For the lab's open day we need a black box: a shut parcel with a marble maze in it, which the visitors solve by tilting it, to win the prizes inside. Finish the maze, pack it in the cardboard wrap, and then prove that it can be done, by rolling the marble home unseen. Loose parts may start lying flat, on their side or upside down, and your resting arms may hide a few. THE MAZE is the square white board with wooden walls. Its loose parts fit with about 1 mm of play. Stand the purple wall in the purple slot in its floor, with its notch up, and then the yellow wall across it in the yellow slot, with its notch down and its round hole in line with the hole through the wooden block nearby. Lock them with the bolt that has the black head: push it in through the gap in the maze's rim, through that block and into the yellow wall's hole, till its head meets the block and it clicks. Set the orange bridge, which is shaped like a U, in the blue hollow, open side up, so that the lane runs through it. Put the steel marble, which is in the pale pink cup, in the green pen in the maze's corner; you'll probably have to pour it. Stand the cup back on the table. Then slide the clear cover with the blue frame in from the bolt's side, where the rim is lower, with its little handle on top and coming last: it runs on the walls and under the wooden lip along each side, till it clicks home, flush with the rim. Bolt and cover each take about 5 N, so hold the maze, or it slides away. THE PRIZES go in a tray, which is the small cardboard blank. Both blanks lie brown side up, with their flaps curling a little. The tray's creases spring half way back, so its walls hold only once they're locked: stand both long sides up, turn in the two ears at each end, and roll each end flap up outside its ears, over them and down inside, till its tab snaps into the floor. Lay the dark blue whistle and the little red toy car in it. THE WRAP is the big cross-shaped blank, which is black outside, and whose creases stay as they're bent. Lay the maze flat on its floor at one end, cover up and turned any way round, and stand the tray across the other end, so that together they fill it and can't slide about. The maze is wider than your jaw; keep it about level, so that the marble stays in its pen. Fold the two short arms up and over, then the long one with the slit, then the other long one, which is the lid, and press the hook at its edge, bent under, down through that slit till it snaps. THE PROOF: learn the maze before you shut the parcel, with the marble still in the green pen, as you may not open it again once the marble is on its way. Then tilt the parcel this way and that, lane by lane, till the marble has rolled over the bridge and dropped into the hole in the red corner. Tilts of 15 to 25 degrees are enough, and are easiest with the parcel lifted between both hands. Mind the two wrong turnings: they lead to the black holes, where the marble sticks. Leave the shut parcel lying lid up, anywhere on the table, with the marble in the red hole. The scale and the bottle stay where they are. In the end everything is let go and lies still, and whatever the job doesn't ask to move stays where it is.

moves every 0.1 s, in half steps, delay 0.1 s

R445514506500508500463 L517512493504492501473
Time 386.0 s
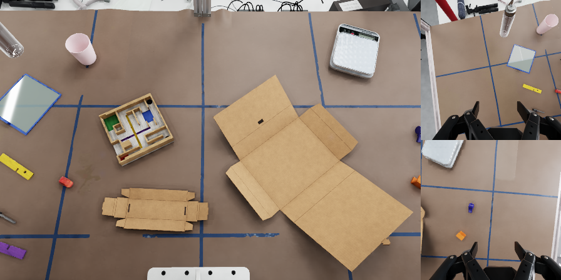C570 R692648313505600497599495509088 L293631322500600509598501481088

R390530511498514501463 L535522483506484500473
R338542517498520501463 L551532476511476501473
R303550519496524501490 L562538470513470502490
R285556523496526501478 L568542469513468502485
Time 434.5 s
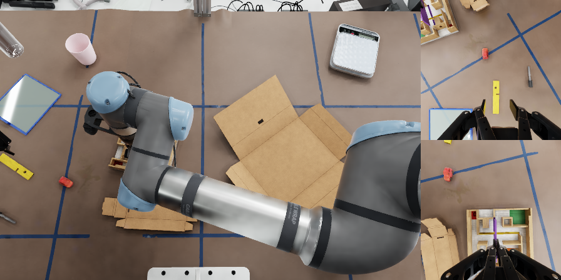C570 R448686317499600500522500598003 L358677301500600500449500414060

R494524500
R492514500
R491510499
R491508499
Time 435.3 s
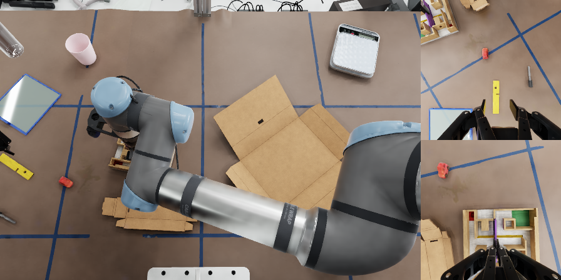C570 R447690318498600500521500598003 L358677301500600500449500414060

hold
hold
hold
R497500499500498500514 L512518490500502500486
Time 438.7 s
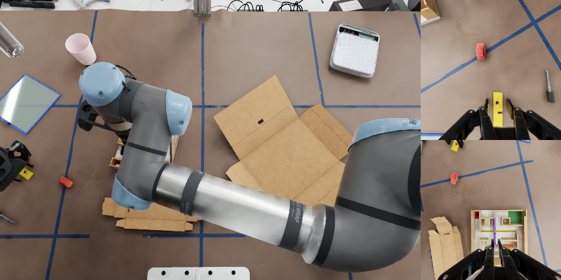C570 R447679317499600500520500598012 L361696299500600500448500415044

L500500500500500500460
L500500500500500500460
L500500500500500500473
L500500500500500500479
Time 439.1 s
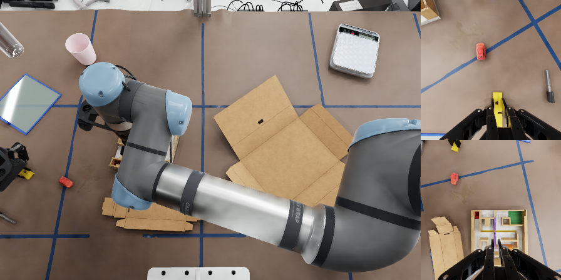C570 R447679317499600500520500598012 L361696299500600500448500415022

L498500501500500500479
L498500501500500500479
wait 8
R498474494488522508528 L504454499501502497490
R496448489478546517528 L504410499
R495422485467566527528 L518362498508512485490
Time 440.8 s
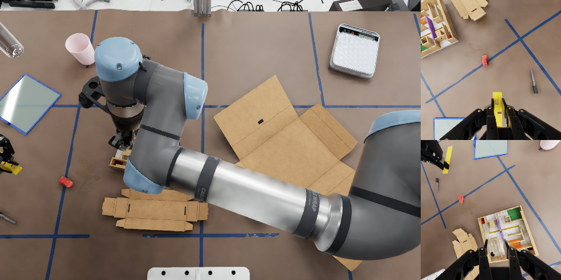C570 R445667315483598487549520585040 L364677299510599504443509419022

R496390480451592538500 L673412497538540448490
R496390480451592538500 L697436495543542449490
R497390482451592538500 L712450495545540448490
R500416487463570528500 L720458495547540448490
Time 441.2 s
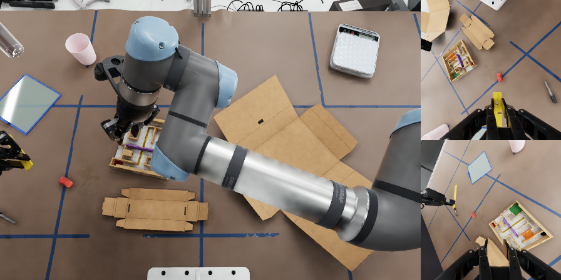C570 R444654312460589480571544554040 L383665299531594515434533432022

R503444491474548518500 L725462495547540448490
R505468496485526511500 L724464493546540446490
R506486498491514505500 L726464493546540446490
R504496501496506501500 L726464493546540446490
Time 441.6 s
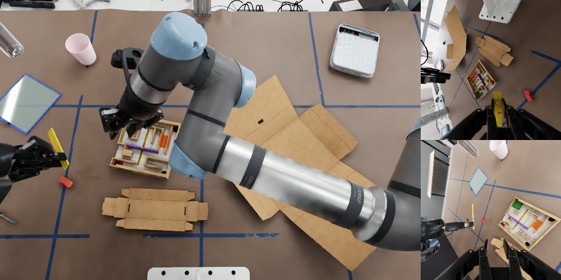C570 R443646311447582480577557531040 L409660299554580525434559453022

R505500503 L724464493547540448490
R505502503 L670472494536530460490
R503502503 L617480493523520474490
L568488496514510483490
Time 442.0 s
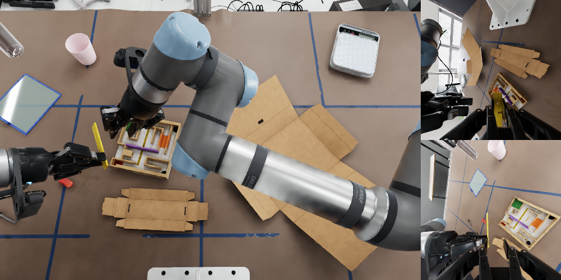C570 R444645311446582480577557528040 L433657299572564528442577474022

L535494498506504492490
L518496498
L510498499
L504500499
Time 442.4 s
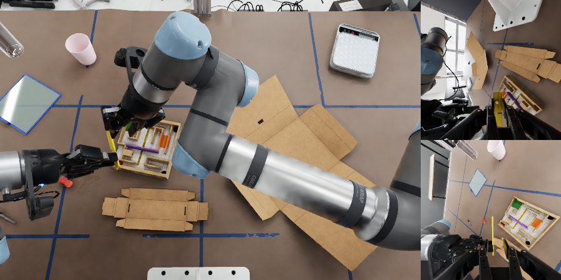C570 R444645311446582480577557528040 L441656298577557528446582480022

hold
hold
hold
hold
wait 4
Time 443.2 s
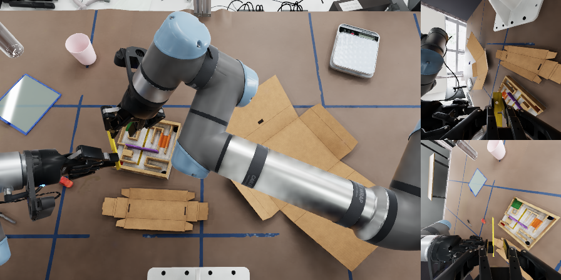C570 R444646311447582480577557528040 L441656298577557528446582480022

hold
hold
R487510498500500500485
R473518500500500500485
R465530496500500500485
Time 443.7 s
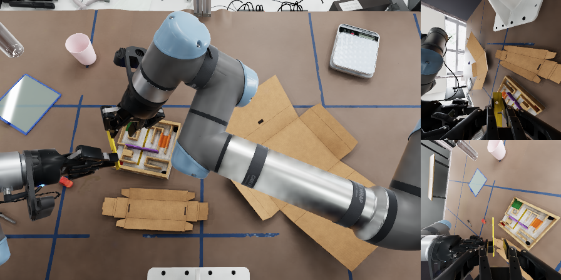C570 R444646311446582480577557528040 L441656298577557528446582480022

R462540493
R464546490
R465550488
R472544490
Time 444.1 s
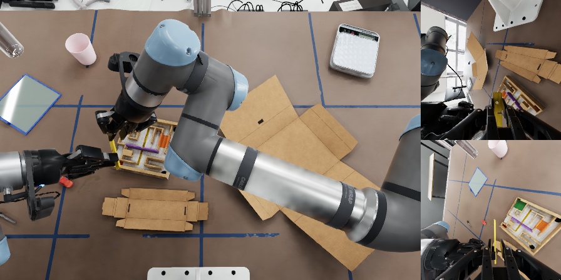C570 R439650311446582480577557528025 L441656298577557528446582480022

R476536491
R486524494
R490514495
R495508497500500500476
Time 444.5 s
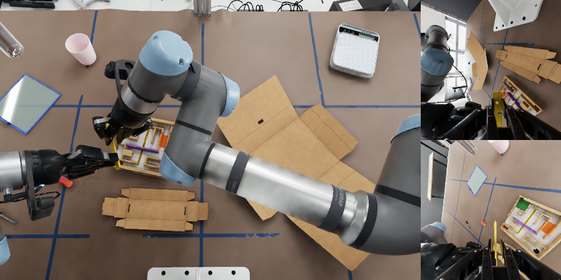C570 R436654310446582480577557528025 L441656298577557528446582480022

R497504499500500500476
R499504498500500500476
hold
R499502498500500500491
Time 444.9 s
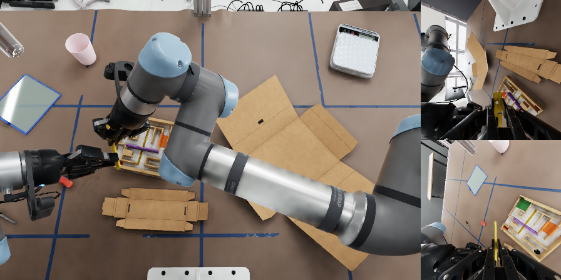C570 R436655309446582480577557528007 L441656298577557528446582480022

hold
hold
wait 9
L502498499500500500519
L500498500500500500519
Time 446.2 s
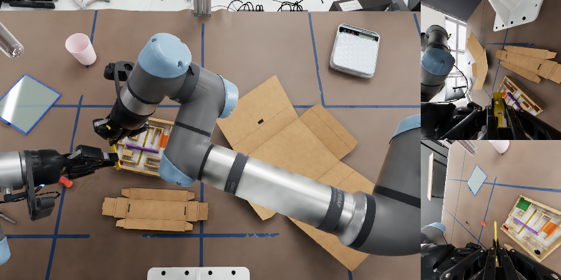C570 R436655309446582480577557528004 L441656298577557528446582480022

L500498500500500500519
L500498500500500500519
L500500500500500500514
hold
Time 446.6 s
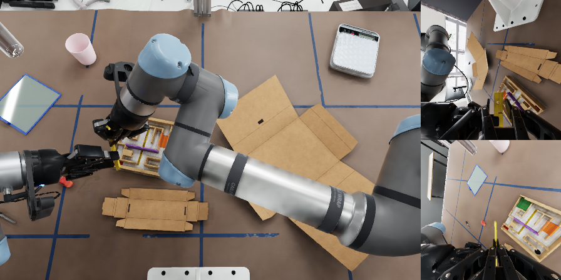C570 R436655309446582480577557528004 L441655298577557528446582480041

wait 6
L462478487501500502510
L427454474499498503510
R511520515502516480497 L377462461488488514510
R522538531503532463497 L339478454478478524510
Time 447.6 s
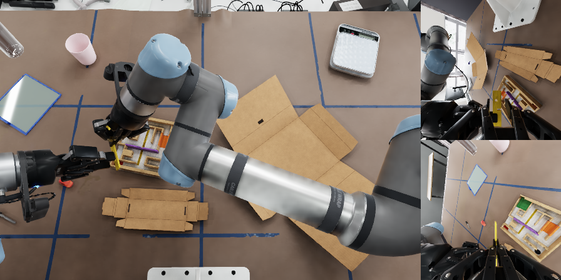C570 R436655309446582480577557528004 L439655297577558528446582480041

R531556545504548446497 L312504447469466535500
R534566548505558434497 L297522446463460543500
R539570553505562429497 L288532444458454548500
R542574554506564425497 L284536443457452549500
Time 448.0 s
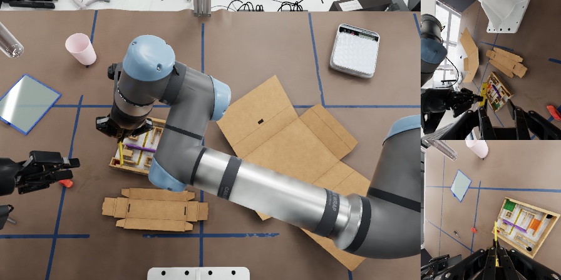C570 R439661314461591489590540514004 L416654291565570529439571464051

R543580552505562429497 L281538442455452552500
R539584546506558433497 L279540441455452552500
R530596535505542450497 L279540441455452552500
R519610521504528465497 L279540441455450552500
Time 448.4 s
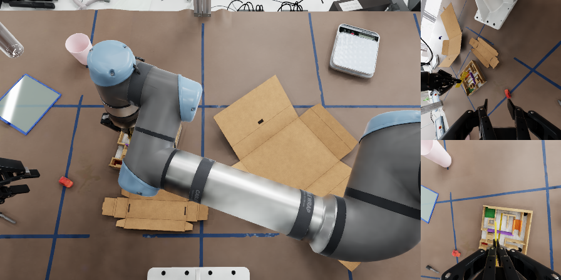C570 R444671321488599498599512490004 L390659284542587525436548441051

R512588511502516480497 L283544442457450551500
R506562505501508489497 L287550440457450551500
R500536500501504496497 L308576447462448552500
R497518499 L328602451465448555500
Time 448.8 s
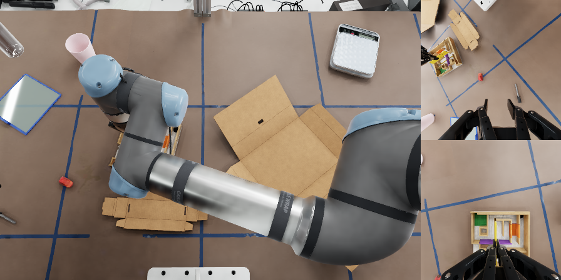C570 R446682323499600500598501481004 L364665278518597514442522422051

R497508499 L376586463473460542500
R496504499 L419564475484472530500
L456536486491484518500
L479518494496492508500
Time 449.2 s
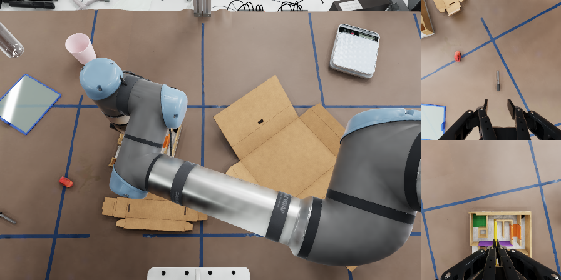C570 R446684323500600500598500480004 L347675273498600504455502411051

L491508497
L497504499
hold
hold
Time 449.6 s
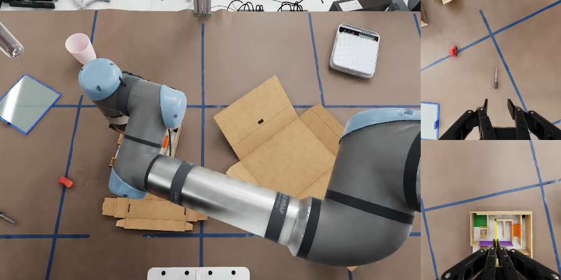C570 R446684323500600500598500480004 L345676272495600503457500410051

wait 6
R504504501
R504506501
R506508500497498499497
R506512500
R507518502
R505520503
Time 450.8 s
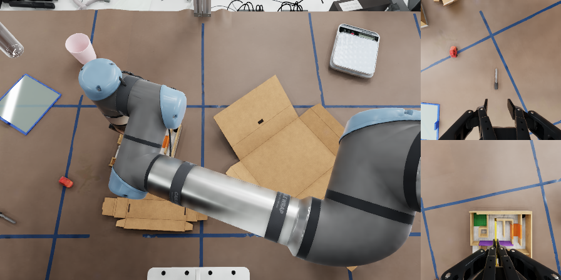C570 R446684323500600500598500481004 L345676272496600503457500410051

R503522503
R499520503
R499516503
R498512501
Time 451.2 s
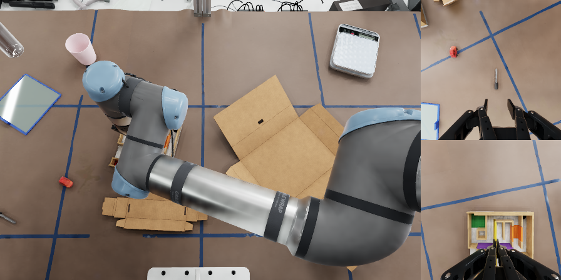C570 R447687323500600499598499481004 L345676272496600503457500410050

R497508499
R497504499
hold
hold
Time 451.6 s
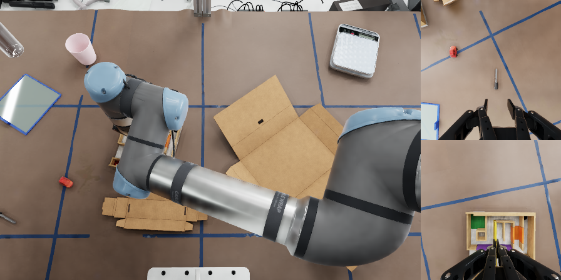C570 R447688323500600499598499481004 L345676272496600502457500410050

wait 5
R500500500502502499497
R497502499503504501497
R497504499
R497508499
R500512500
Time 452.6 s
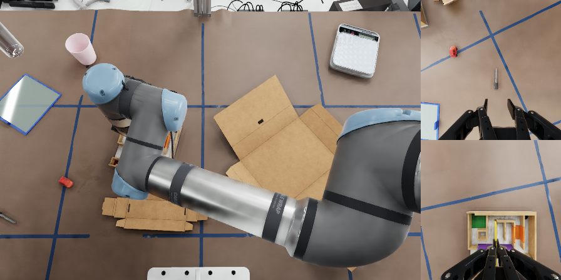C570 R446688323500600500598500480004 L345676272495600503457500410050

R504514501
R504518501
R504518501
R504518499
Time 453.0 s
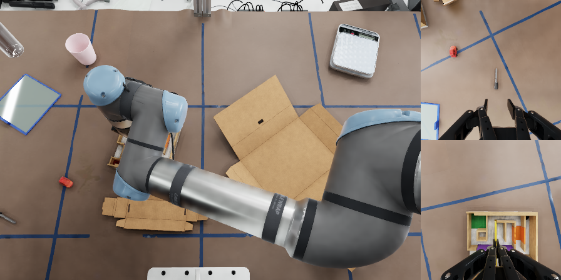C570 R446689323500600500598500479004 L345676272495600503457500410050

R502516499
R500512500
R500508500
R500504500
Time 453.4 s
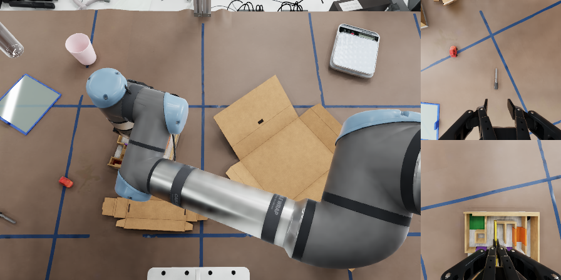C570 R446691323500600500598500479004 L345676272495600503457500410050

hold
hold
hold
R502502499500500500514 L513520494500496500479
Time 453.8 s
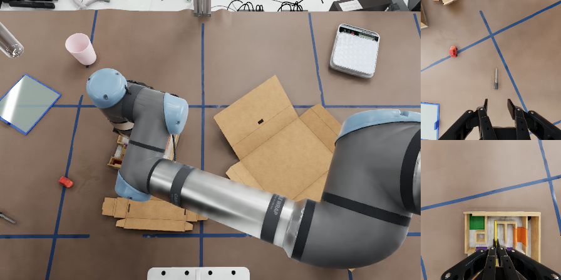C570 R446691323500600500598500479004 L345676272495600503457500410050

R502502499500500500509 L525540486500494500479
R502502499500500500509 L525562486500494500479
R500502500500500500509 L520580490
L511590495500498500492
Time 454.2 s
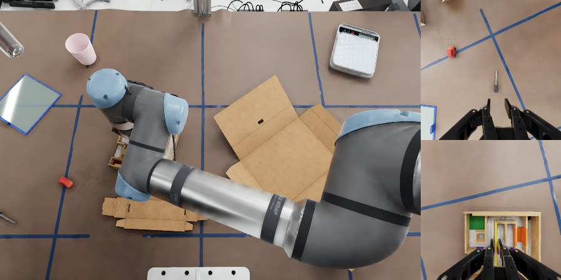C570 R446691323500600500598500479014 L347680271495600502459500409034

R501500502 L504596499
R503476501 L502582499
R502450499 L503564501
R502426499 L503542501
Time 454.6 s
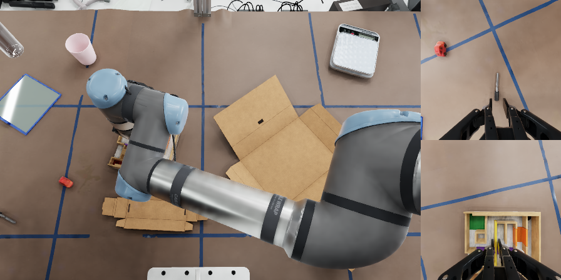C570 R446691323499600500598501479012 L347691271495600502460500409030

R503412503 L503524501
R515414500504482505540 L503512501
R525422494507464510540 L504506499
R542448487514438519540 L504504499
